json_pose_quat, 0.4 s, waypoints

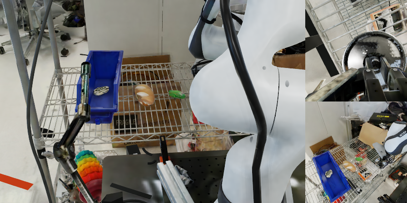R 548 -48 51, 3 12 -99, 94 -34 -2, 17. Camera -456 200 713, 85 -3 -53, -3 -100 0
{"arm": {"position": [0.548, -0.048, 0.051], "rotation": [0.043, -0.817, -0.573, -0.046], "gripper": 0.017}}

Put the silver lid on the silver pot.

{"arm": {"position": [0.551, -0.049, 0.048], "rotation": [0.038, -0.819, -0.570, -0.049], "gripper": 0.000}}
